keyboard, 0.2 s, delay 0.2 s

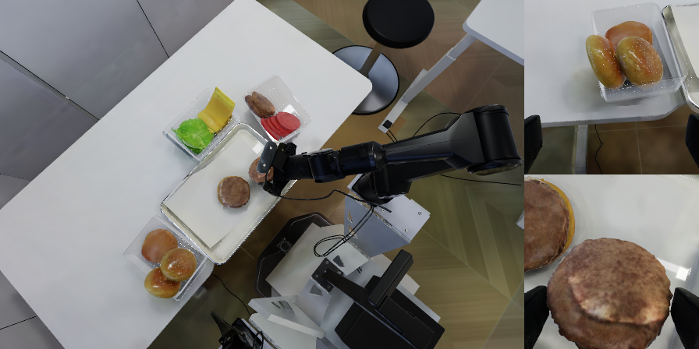R 14 670 174, -50 85 18, 35 1 94, 85. L -137 589 -217, -61 60 52, 68 7 73, 100. Camera 745, 0 97 23, 100 0 0

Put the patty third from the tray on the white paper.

R> d3 f7 s1 x3
